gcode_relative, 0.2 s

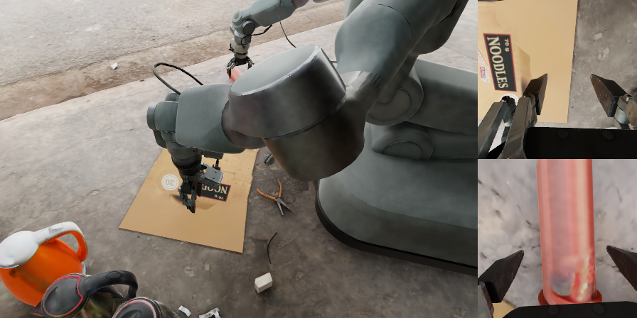R 481 -539 52, 9 -10 -99, -79 -62 -1, 101. L 380 342 198, -1 0 -100, -6 100 0, 55. Camera 149 762 869, 17 -66 -73, -97 -24 -1

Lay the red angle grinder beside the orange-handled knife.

T1 G91 G1 X-1.2 Y-1.1 Z-12.7 A0.0 B0.1 C-0.2 S101.4
T2 G91 G1 X0.0 Y0.0 Z0.0 A0.0 B0.0 C0.0 S56.6
